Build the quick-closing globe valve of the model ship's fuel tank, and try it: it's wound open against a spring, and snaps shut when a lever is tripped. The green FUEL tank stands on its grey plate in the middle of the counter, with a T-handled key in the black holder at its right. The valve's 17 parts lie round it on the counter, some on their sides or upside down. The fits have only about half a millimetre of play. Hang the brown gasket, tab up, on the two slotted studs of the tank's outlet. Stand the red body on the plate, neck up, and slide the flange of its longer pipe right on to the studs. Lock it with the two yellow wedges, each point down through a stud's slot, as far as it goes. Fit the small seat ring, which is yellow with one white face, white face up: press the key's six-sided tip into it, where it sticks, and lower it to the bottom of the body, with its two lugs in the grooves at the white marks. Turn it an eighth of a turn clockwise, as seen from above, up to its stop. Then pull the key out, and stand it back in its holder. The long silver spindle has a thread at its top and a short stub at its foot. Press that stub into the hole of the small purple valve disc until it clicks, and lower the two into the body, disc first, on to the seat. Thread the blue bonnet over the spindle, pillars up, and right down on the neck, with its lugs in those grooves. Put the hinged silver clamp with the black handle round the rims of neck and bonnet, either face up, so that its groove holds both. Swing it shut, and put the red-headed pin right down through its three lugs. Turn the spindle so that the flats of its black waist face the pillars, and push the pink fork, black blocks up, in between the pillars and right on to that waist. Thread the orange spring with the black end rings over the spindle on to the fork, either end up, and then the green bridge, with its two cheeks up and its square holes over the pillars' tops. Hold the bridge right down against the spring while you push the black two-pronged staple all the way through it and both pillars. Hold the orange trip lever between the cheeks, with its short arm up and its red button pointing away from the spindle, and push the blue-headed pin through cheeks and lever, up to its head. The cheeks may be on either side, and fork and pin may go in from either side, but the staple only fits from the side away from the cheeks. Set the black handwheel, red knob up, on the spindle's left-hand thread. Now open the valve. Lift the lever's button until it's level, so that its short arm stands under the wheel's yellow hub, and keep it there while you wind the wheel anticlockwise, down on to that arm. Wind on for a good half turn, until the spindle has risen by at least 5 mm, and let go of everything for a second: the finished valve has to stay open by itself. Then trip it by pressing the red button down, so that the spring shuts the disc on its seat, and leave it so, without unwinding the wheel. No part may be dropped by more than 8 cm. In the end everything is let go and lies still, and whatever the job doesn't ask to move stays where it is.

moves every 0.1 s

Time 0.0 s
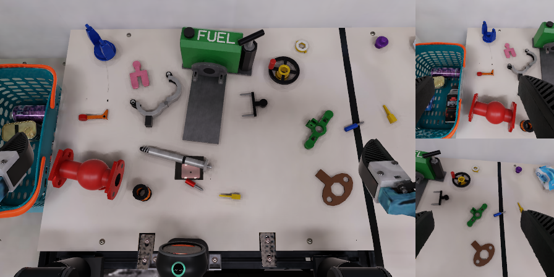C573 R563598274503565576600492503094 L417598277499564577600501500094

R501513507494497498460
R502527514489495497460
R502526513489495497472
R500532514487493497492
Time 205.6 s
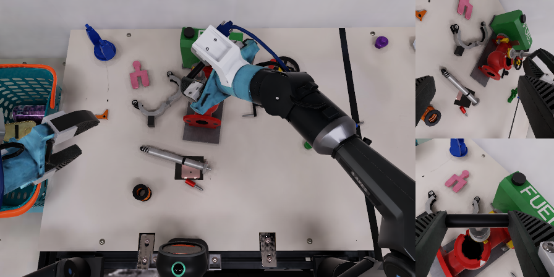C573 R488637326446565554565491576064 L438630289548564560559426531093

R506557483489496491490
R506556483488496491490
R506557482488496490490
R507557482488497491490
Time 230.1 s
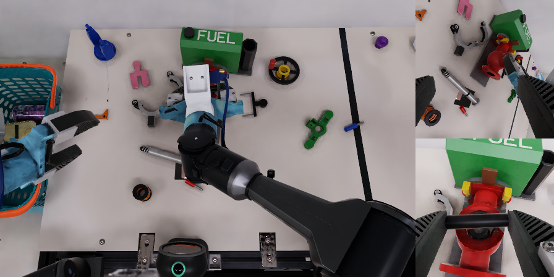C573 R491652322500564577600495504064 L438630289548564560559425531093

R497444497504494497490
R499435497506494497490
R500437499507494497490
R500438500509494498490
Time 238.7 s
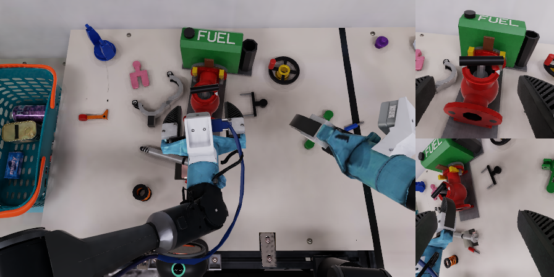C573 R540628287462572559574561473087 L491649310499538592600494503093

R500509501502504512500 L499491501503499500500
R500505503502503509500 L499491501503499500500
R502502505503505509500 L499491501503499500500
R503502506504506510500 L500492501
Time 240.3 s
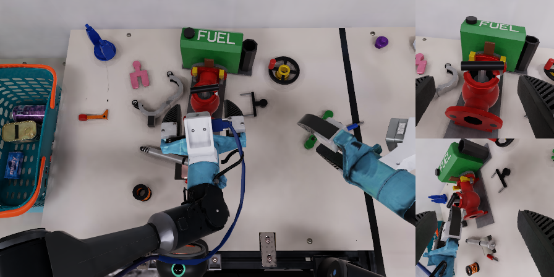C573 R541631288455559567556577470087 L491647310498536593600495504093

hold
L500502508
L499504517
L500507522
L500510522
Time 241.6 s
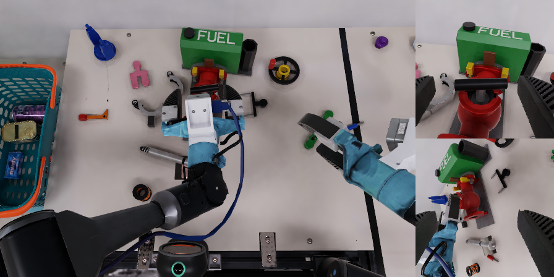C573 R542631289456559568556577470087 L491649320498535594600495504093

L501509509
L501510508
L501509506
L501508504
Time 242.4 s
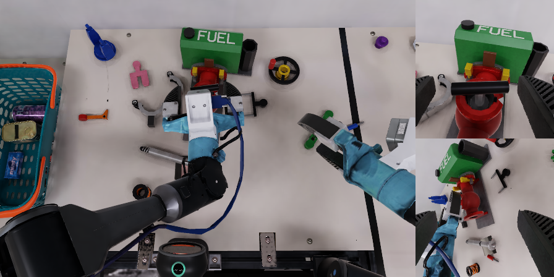C573 R542631289456559568556577470087 L491650323498536593600495504093

L500504500
hold
hold
hold
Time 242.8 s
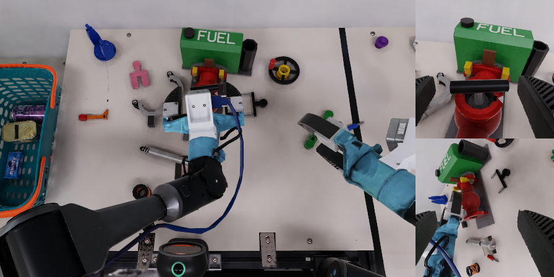C573 R542631289456559568556577470087 L491651323499536593600494504093

hold
L500500500501500500460
L500501500501500500460
L500500500501500501460
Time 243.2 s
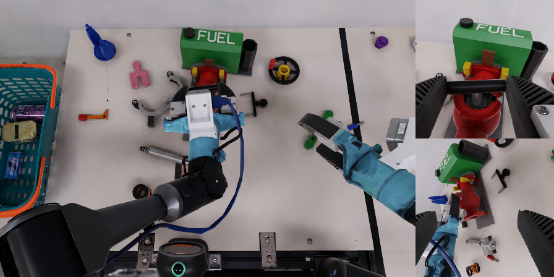C573 R542631289456559568556577470087 L491651323499536593600494503065

L499500500500500501460
L498500500500500501460
L498500500500500501460
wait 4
L499497501
L500495501
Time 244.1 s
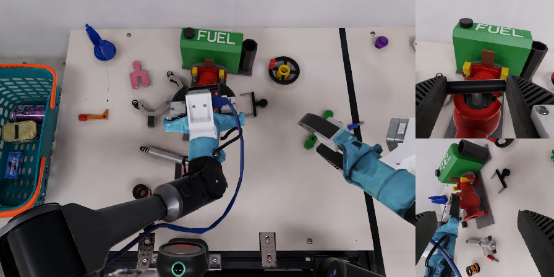C573 R542631289456559568556577470087 L491651323499536593600494503065

L500492502
L500490503
L500487503
L499485503
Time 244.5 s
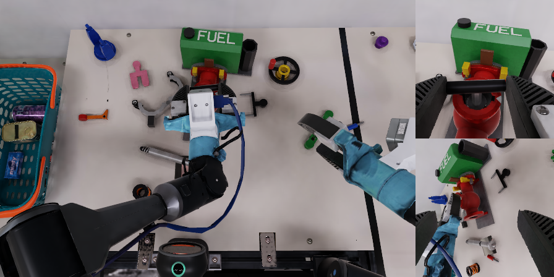C573 R542631289456559568556577470087 L492651323500537593600497502065

L499481502
L499478501
L498468500501498498490
L497460500502498498490
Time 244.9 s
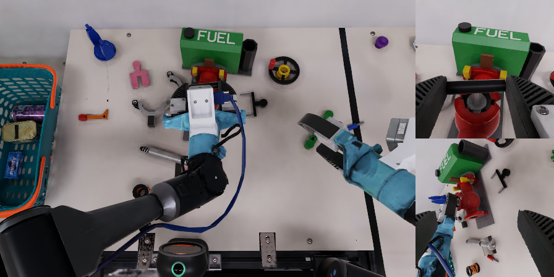C573 R542631289456559568556577470087 L491647323499538593600497502064

L497455499502498498490
L497453499502498497490
L498466500
L499478500
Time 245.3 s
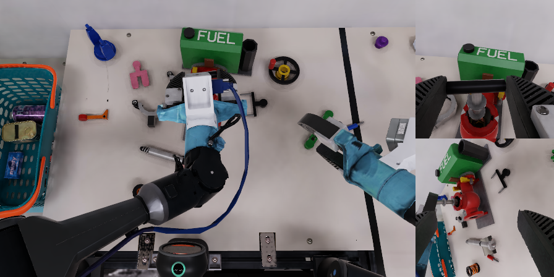C573 R542631289456559568556577470087 L491636323498536593600497503064

L500488500
L500491500
L500491500
L500490500
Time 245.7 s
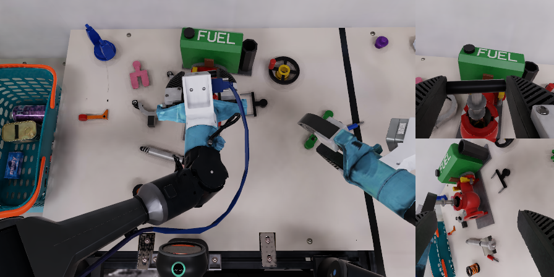C573 R542631289456559568556577470087 L490636323498537593600496503064

L500491500
L501493500
L501497500
hold
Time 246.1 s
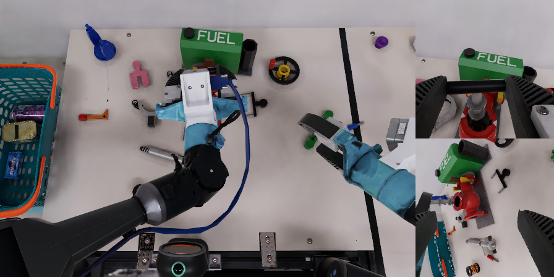C573 R542631289456559568556577470087 L490634323498536593600494504064

hold
hold
L512495508500506498490
L524490516500511495490
L523491514500510495490
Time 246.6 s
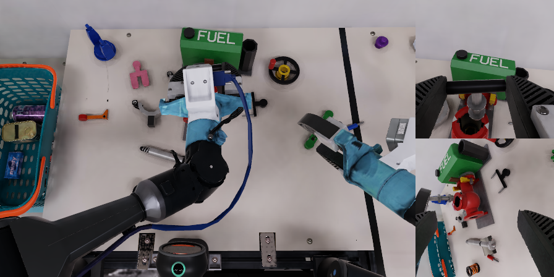C573 R542631289456559568556577470087 L493632325502536593600492501064

L526488517501512495490
L529486520501514495490
L532486520501515496490
L535481522502518496490
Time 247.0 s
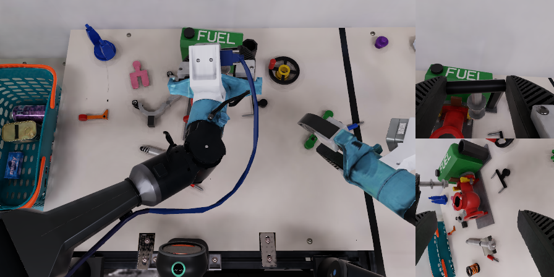C573 R542631289456559568556577470087 L502626331518534592598483487064

L539478523503521496490
L540475523504524496490
L539473521505525498490
L538475518505526500490
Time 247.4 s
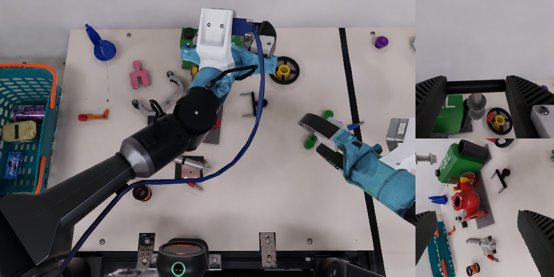C573 R542631289456559568556577470087 L513616339541528587591478464064

L536477516506526501490
L533482515506526502490
L531486514506526503490
L527498512505526505490
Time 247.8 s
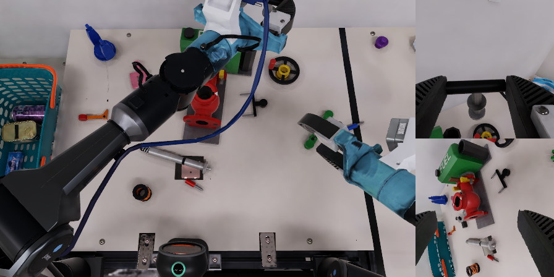C573 R542631289456559568556577470087 L523607346562521576578481441064

L523507512504526508490
L518517511504526509490
L514524511503526510490
L507531508501524510490
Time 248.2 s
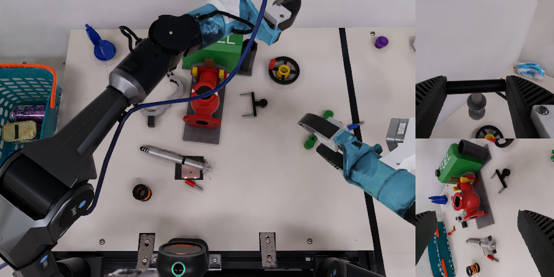C573 R542631289456559568556577470087 L528611351579523557560491421064

L501536507501523511490
L497534504500519510490
L495531501499516508490
L494526499499512506490
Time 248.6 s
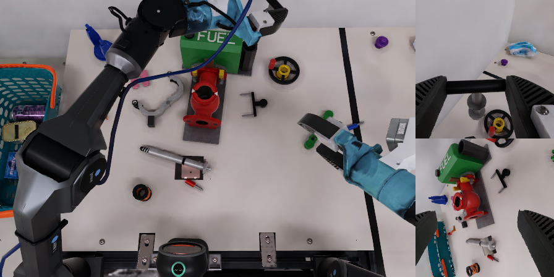C573 R542631289456559568556577470087 L526620354585531542545497411064

L494521498499510505490
L494519498499509505490
L493519498498508505490
L492520498498508505490
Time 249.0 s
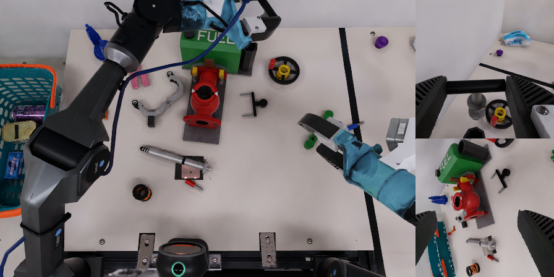C573 R542631289456559568556577470087 L525624353587535535537500407064

L492521498497507504490
L493517499497505503490
L494516498497504502490
L494514498498504502490
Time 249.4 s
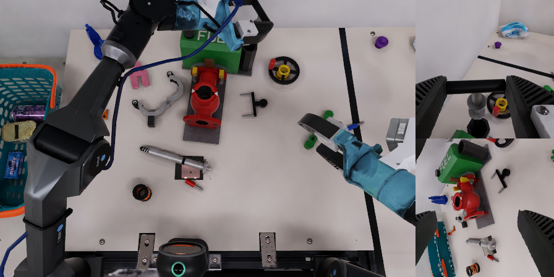C573 R542631289456559568556577470087 L523628354587538531534500406064

L495514498498505502490
L496512497498504502490
L497513497497503501490
L497513497498502501490
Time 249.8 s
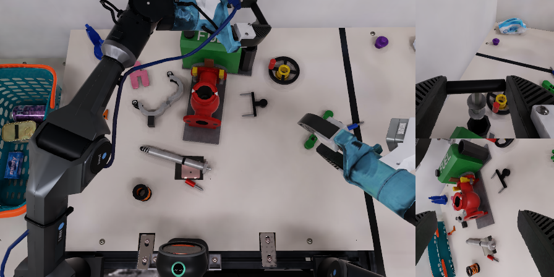C573 R542631289456559568556577470087 L522630354587539529531501405064

L498515498497502501490
L498515498497502500490
L498510498497501499490
L498508498497501499490
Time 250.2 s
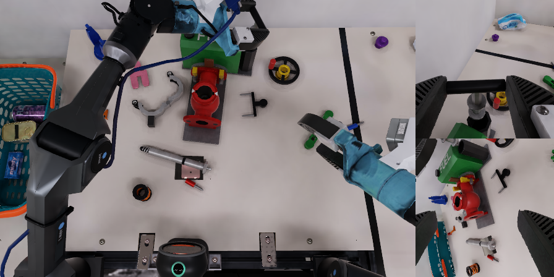C573 R542631289456559568556577470087 L522633353587540528530502405064

L499506498497501499490
L499503499497500499490
L499503499497500499490
L498503499497500498490
L499503499
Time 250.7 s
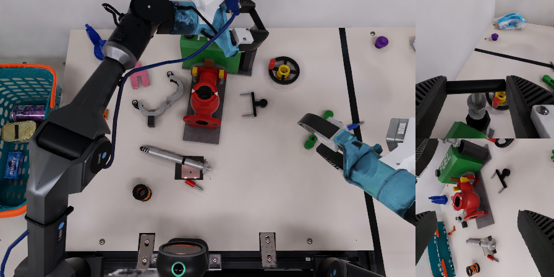C573 R542631289456559568556577470087 L522634353587540527530500405064

L499502499
hold
L500501498
L501501498
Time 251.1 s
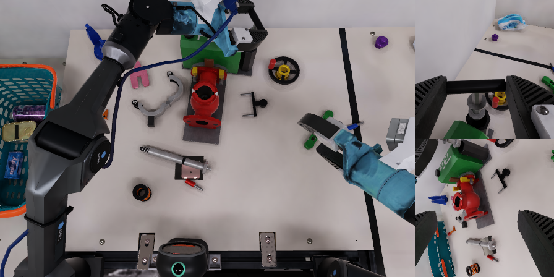C573 R542631289456559568556577470087 L522634354588539527530499405064

hold
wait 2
L498503499
L497505499
L496504499
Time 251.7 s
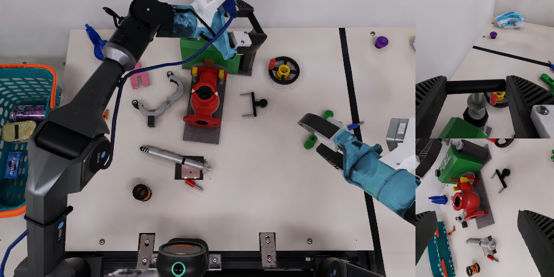C573 R542631289456559568556577470087 L521637353588540526530497405064

L497499500
L498494500
L499492500
L499492500
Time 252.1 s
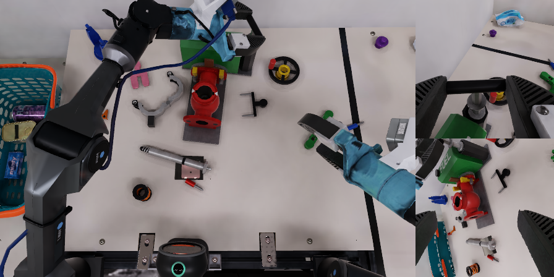C573 R542631289456559568556577470087 L521637352588540526529497404064

L499493501
L499495501
L500497501
L500498501
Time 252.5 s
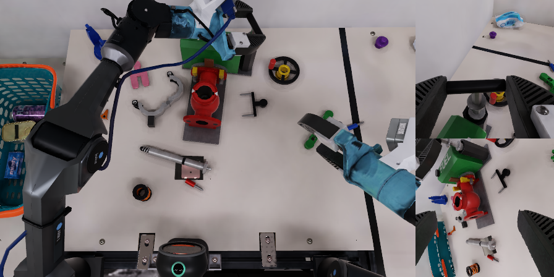C573 R542631289456559568556577470087 L521636352588540526529498404064

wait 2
L500499502
L499497503
L499497503
L499500503
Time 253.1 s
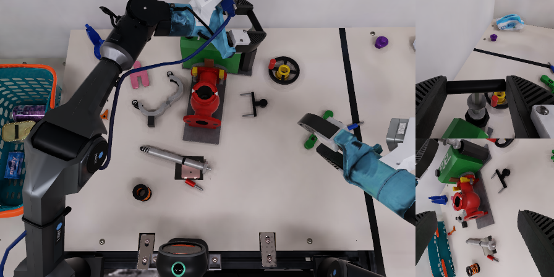C573 R542631289456559568556577470087 L521634353588539527529499404064

L499504501
L500505500
L500506500
L500506500
L500505500
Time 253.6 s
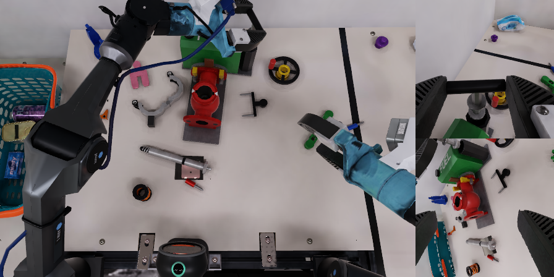C573 R542631289456559568556577470087 L521634353588538527530499405064

L500505500
L500504500
L500502499
hold
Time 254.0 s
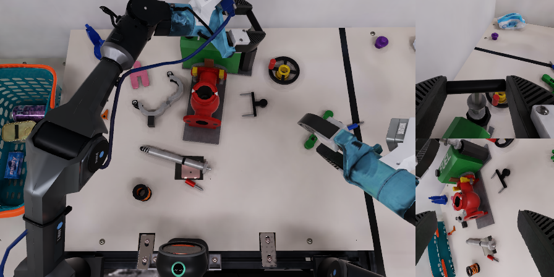C573 R542631289456559568556577470087 L521635353588539527530499405064

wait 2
L500500499
L500501498
L500501498
L500500498
L500497499
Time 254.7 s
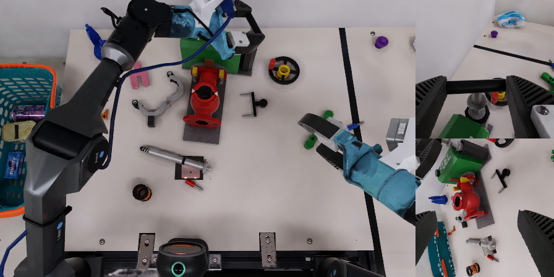C573 R542631289456559568556577470087 L520637353588540527530498405064

L500496499
L501495499
L500496499
L500496499
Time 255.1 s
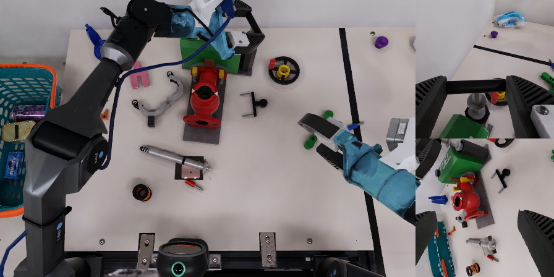C573 R542631289456559568556577470087 L520636353588540527530498405064

L500497500
hold
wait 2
L501499501
L502499501
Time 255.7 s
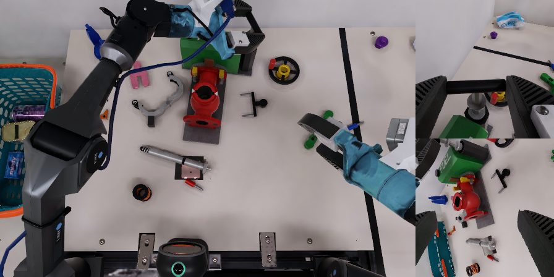C573 R542631289456559568556577470087 L520635353588540527530498405064

L501499501
hold
L500502501
L500502501
L500502501
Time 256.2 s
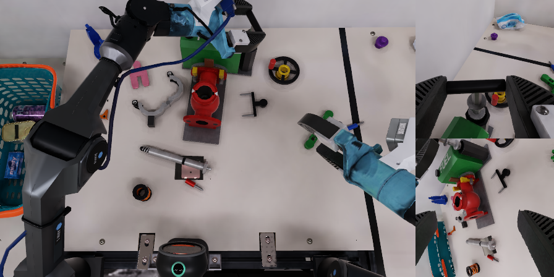C573 R542631289456559568556577470087 L521635353588539527530499405064

L500502501
L500502501
L500503501
L500503500
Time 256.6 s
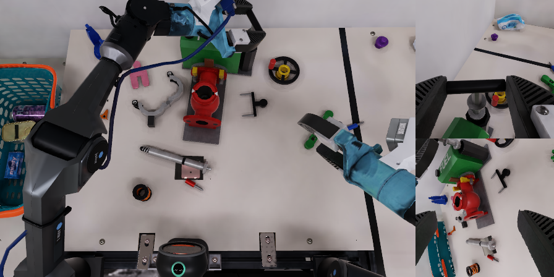C573 R542631289456559568556577470087 L521635353588539527530499405064

L500502500
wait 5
L499501500
L499503500500500499490
L499504499
L499505499
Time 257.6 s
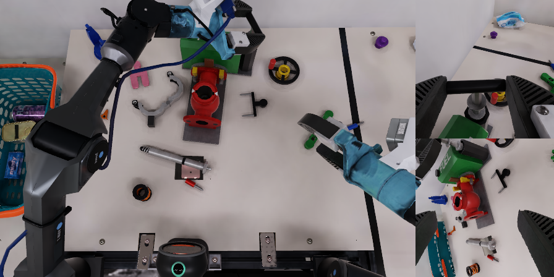C573 R542631289456559568556577470087 L521637353588540526529498404064

L500503500
L500500501
L500502501
L500505501
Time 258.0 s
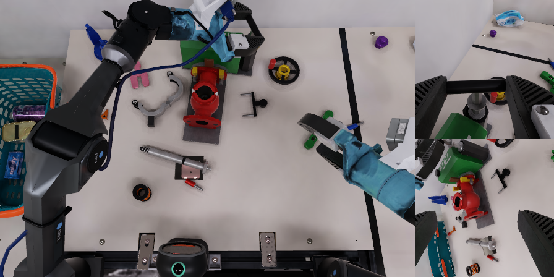C573 R542631289456559568556577470087 L521638352588540526529498404064

L501511502
L500515502
L500517501
L500516501
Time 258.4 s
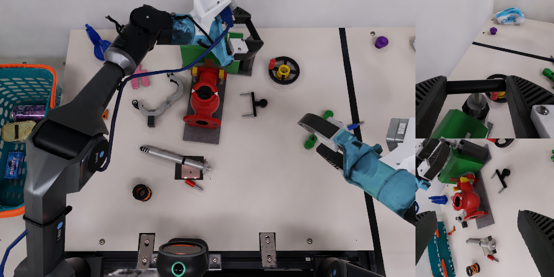C573 R542631289456559568556577470087 L521642352588539526529498404064

L501513502
L501511502
L500510501
L500508501
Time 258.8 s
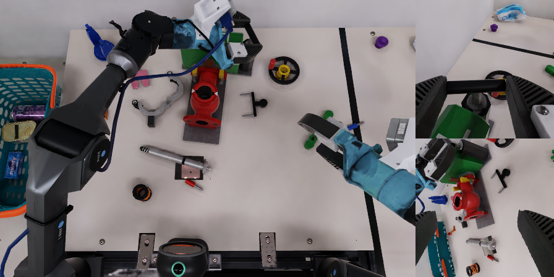C573 R542631289456559568556577470087 L521645353588539526529498404064

L500507501
L500507501
L500506501
L500504500
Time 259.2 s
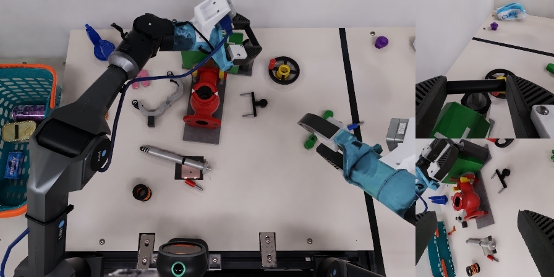C573 R542631289456559568556577470087 L521647353588539526529499404064

L500503500
hold
hold
hold
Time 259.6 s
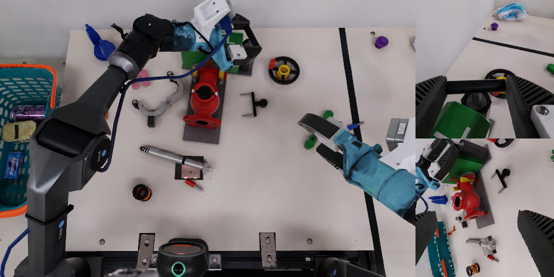C573 R542631289456559568556577470087 L521647353588539526529498404064

hold
hold
hold
hold
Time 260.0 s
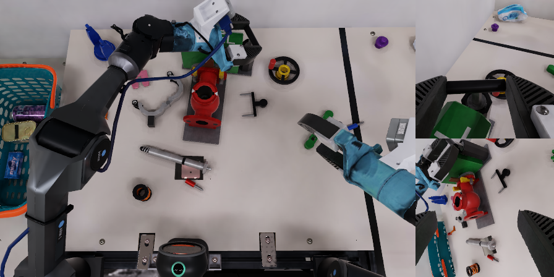C573 R542631289456559568556577470087 L521647353589538527530498405064

L500501500500500500525
L500501500500500500525
L499501500500500500521
hold
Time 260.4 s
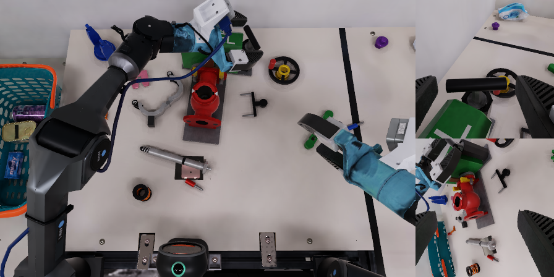C573 R542631289456559568556577470087 L520648353588538527530498405088

hold
L501498500
L501498500
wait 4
R512507507494501495471 L496498499500500500464
R524513515488503491471 L492497498500500500464
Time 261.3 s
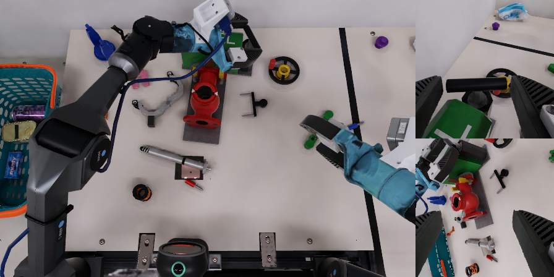C573 R543632289457562566557575467069 L520648353588538527530498405070

R521510513490503492483 L493497497500500500477
R525510516491504490500 L491496497500500500489
R528511519490505489500 L489495496500500500489
R528509520491505489500 L488494496500501501489
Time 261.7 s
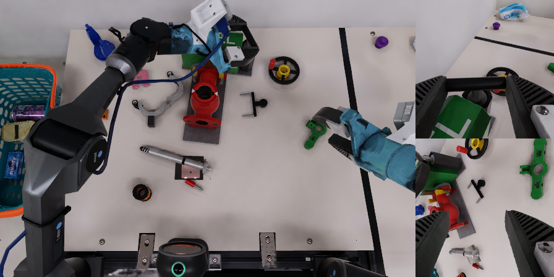C573 R552637295467574559562564454059 L519648353588538528531498405064

R531509523492505488500 L486494495
R533509525492505487500 L485493494
R534508527493506487500 L483492494
R535507530494506486500 L482491492498501500490
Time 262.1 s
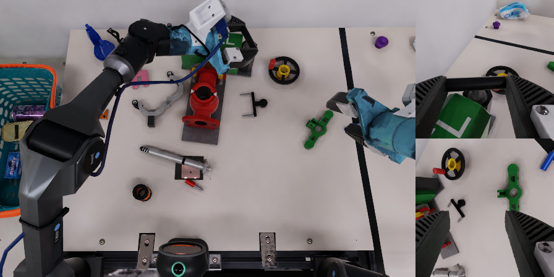C573 R562641302481583552566550444059 L518648352588539529531499405064

R534506531495506486500 L481489492497501500490
R534506532495506485500 L480488493497501499490
R525503524497504489500 L481487495497501499490
R525504525498505489500 L481486495496500499490
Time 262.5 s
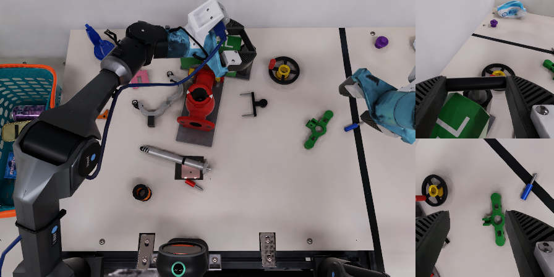C573 R571645310495588546569537437059 L517648349588540528531498405064

R527505528498505488500 L480484495495500499490
R531506534498506486500 L480482494494499498490
R525503527499504488500 L480481495495499498490
R524503527500505488500 L480480495495499498490
